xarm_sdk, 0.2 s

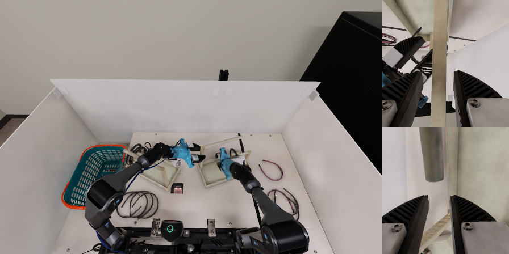R 355 -196 125, 62 21 -76, -72 -24 -65, 28. L 359 -95 197, 29 -81 -51, 94 33 0, 39. Camera -61 -38 923, 64 0 -77, 1 -100 1
right.set_servo_cartesian([355.3, -196.3, 125.1, -139.3, 0.3, -71.5])
right.set_gripper_position(251)
left.set_servo_cartesian([359.4, -95.4, 197.4, 179.9, 59.0, 109.5])
left.set_gripper_position(354)

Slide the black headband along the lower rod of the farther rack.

right.set_servo_cartesian([362.0, -219.5, 124.2, -139.7, 0.1, -71.1])
right.set_gripper_position(245)
left.set_servo_cartesian([360.8, -93.7, 197.4, 179.6, 59.1, 109.1])
left.set_gripper_position(313)
